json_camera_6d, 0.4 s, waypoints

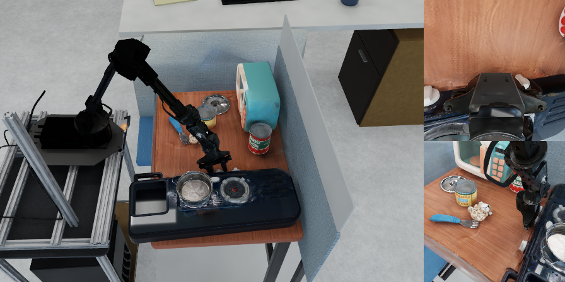R 19 85 1121, 32 69 65, 94 -31 -14, 28. Camera 949, 1 -63 -78
{"arm": {"position": [0.019, 0.085, 1.121], "rotation": [-0.107, -0.659, 0.744, 0.941, -0.308, -0.137], "gripper": 0.028}}

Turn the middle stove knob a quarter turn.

{"arm": {"position": [0.022, 0.084, 1.118], "rotation": [-0.074, -0.665, 0.743, 0.893, -0.376, -0.248], "gripper": 0.040}}
